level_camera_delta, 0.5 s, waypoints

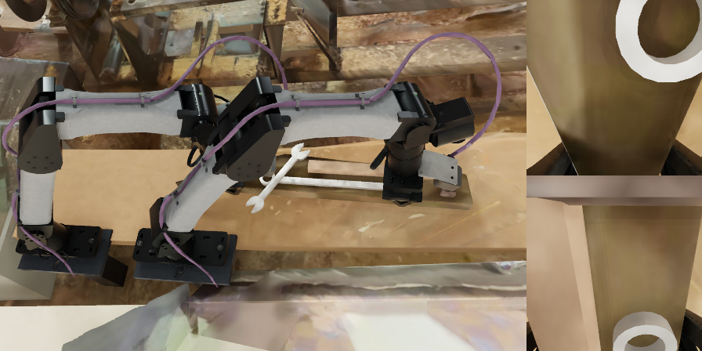R 82 843 394, 0 100 -3, -19 -3 -98, 70. L -252 825 437, -4 100 -2, 1 -2 -100, 52. Camera 886, -20 87 46, 97 23 0

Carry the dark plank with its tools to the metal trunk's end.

R504479502502501495459 L502489502502500497460
